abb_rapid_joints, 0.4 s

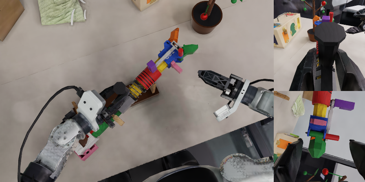R joints -52 -115 85 -26 -29 -13 -45, 265 -180 218, 73 68 -9, -17 31 94, 64. L joints -71 89 -78 -29 -91 -7 -19, 279 28 249, 41 -90 -14, -91 -42 4, 22. Camera 66 65 940, 28 -10 -96, -33 -94 0
T_ROB_R: MoveAbsJ [-52.2,-115.3,85.0,-26.0,-29.1,-13.3,-45.0], vmax, fine, tool0;
T_ROB_R: g_MoveTo 63.8;
T_ROB_L: MoveAbsJ [-71.2,88.8,-78.1,-28.8,-91.1,-6.9,-18.6], vmax, fine, tool0;
T_ROB_L: g_MoveTo 21.7;

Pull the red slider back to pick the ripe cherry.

T_ROB_R: MoveAbsJ [-52.0,-115.9,85.3,-26.7,-28.8,-13.1,-44.9], vmax, fine, tool0;
T_ROB_L: MoveAbsJ [-68.0,89.2,-78.1,-35.6,-88.0,-14.6,-10.2], vmax, fine, tool0;
T_ROB_L: g_MoveTo 0.0;
